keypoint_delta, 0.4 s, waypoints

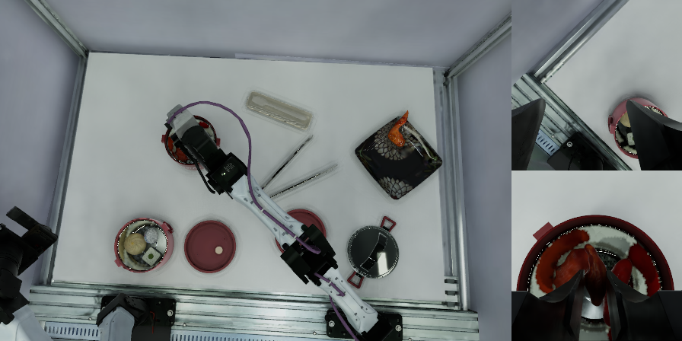R -188 918 287, -58 53 61, 72 0 69, 25. L -490 753 2, -43 77 47, 73 0 68, 90. Camera 1009, 0 98 21, 100 0 0

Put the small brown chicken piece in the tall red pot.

R500499500490497492509497510 L500500500503500503497500497
